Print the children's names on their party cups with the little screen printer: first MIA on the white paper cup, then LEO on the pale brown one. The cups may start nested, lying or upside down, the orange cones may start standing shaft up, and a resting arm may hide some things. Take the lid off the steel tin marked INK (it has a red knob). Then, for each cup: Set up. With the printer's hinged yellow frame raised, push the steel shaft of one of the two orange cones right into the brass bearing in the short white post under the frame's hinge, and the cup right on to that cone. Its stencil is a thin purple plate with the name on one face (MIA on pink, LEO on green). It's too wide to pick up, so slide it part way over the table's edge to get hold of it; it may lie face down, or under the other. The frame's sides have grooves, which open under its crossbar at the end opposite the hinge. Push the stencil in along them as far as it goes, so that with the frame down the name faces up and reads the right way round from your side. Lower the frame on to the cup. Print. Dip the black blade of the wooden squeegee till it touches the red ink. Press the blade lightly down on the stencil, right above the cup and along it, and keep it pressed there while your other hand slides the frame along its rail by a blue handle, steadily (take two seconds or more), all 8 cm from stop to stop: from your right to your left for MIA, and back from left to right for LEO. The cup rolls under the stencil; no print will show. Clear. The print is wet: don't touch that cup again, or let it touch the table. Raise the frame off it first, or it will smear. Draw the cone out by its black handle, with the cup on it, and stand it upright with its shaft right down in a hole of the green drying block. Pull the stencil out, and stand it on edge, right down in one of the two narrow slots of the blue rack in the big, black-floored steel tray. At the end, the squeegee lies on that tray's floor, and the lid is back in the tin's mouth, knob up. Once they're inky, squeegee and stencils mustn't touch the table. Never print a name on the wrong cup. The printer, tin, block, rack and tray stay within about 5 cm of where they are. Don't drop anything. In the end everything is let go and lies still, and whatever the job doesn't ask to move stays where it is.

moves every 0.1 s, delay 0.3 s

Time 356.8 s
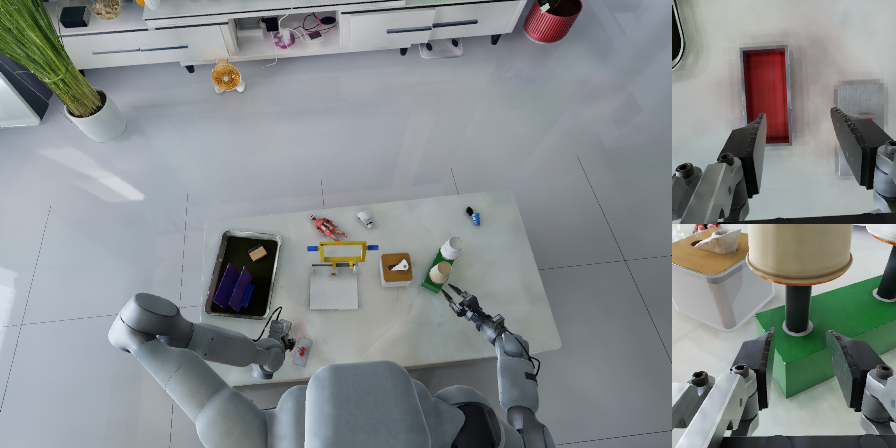C565 R604847343447537577582500557036e619770217 L459850295500596527597506477041e392712286

L504500499
hold
L501499502
L501499502
L501499502
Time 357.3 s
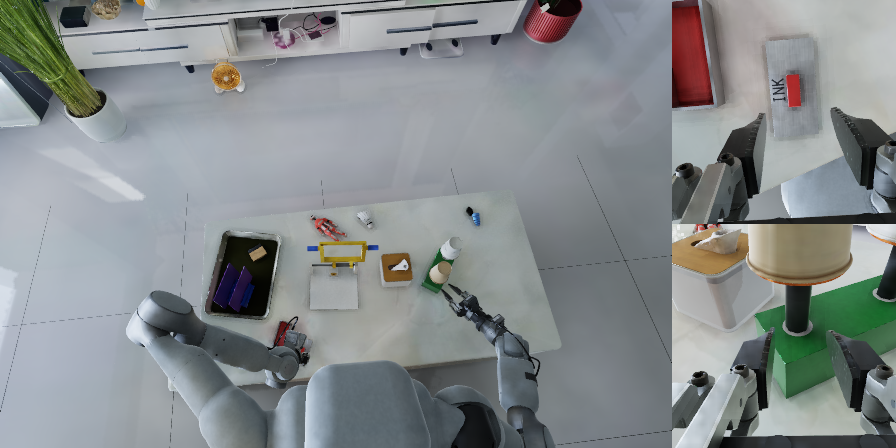C565 R604847343447537577582500557036e619770217 L469851284503598519597502474041e396720290

L501500503
L501500503
L501500502
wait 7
L500513503
L501524505
L500522504
L500518503
L501517503
L500516503
L500512502
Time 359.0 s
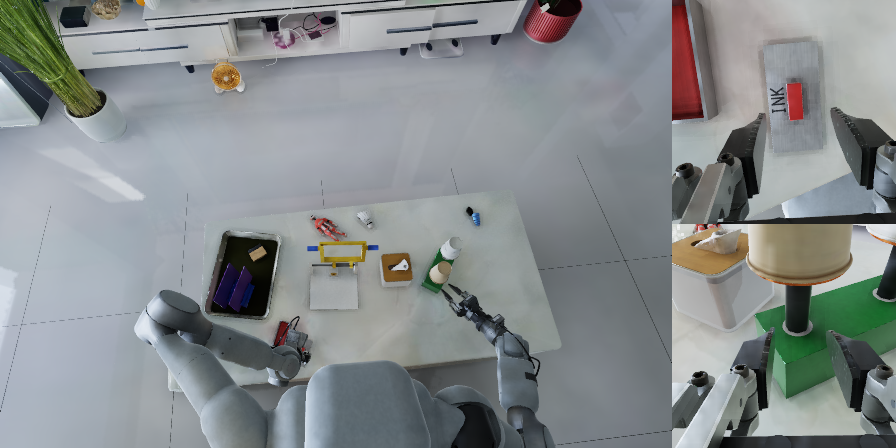C565 R604847343447537577582500557036e619770217 L469858286503598519597502474041e398724291

L500509502
L501508501
L500508501
L500508501
L500508502
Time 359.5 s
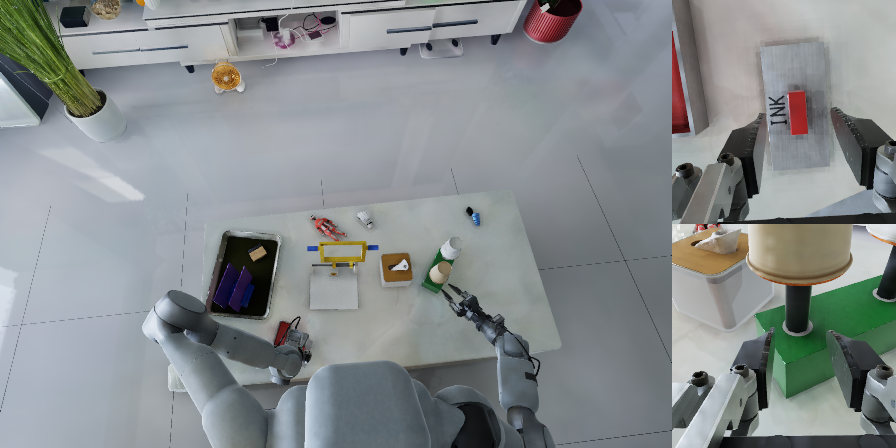C565 R604847343447537577582500557036e619770217 L469864287503598519597502474041e401728292

L501507501
L501504500500499500460
L501501500500499500460
L500500500500500500470
L499500500500500500489
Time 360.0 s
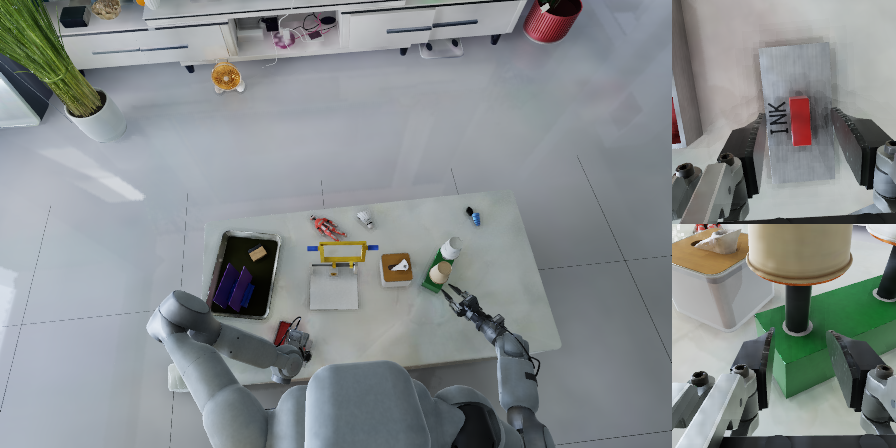C565 R604847343447537577582500557036e619770217 L470868288503598519597502474036e402730292

L499500499500500500489
L499500499500500500489
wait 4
L499488499
L500476500
L494474507
L486479512
L476487518
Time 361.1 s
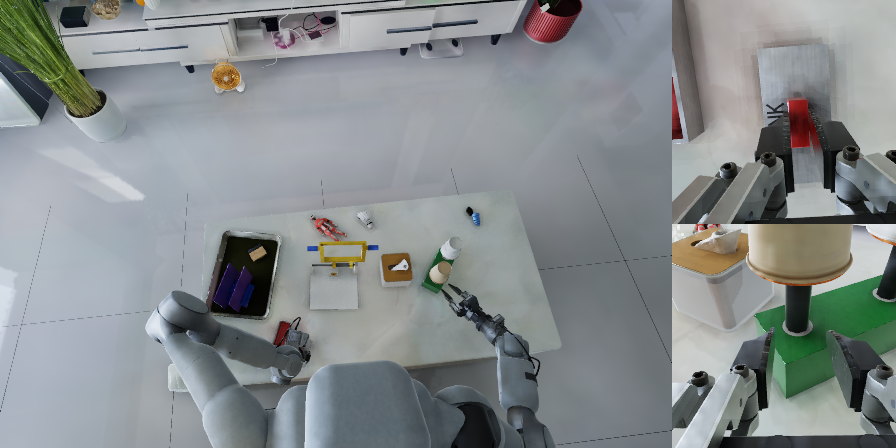C565 R604847343447537577582500557036e619770217 L469864288503598519597502474012e400727291

L473491521
L470494523
L472495523
L481497516
L485497514
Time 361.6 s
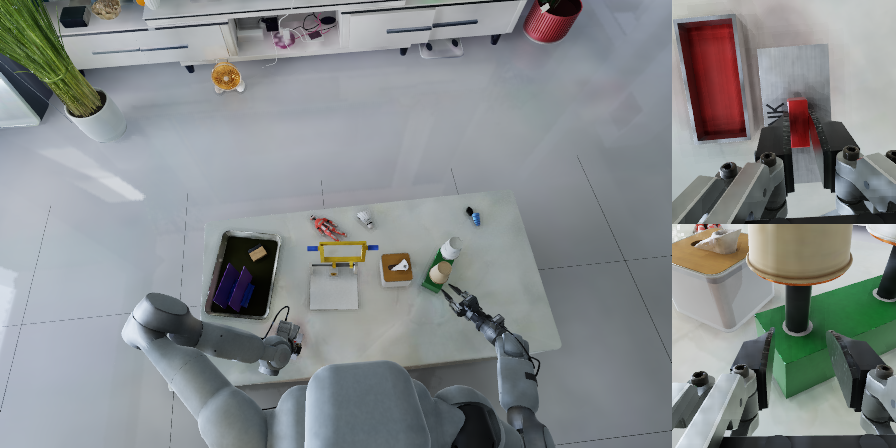C565 R604847343447537577582500557036e619770217 L461858294504598519597501474012e394718288

L486498511
L485498513
L487498510
L491498508
L495502505
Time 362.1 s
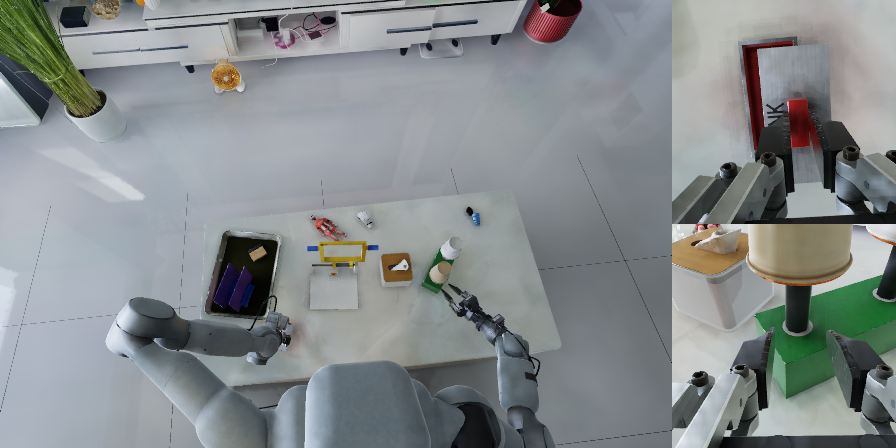C565 R604847343447537577582500557036e619770217 L452856300504598519597502474012e389712284

L498505503
L500508502
L501508502
L501507502
L501504502
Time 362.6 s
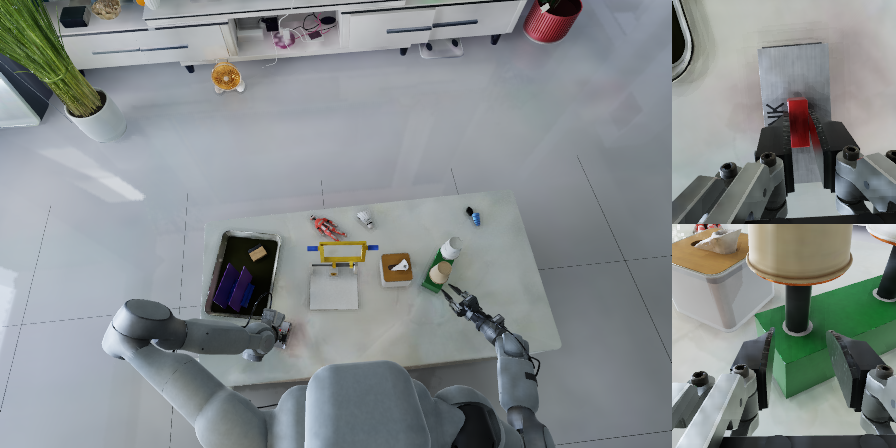C565 R604847343447537577582500557036e619770217 L449858303503598519597502475012e389711283

L502501501
L502500502
L502500502
L502500502
L501500502
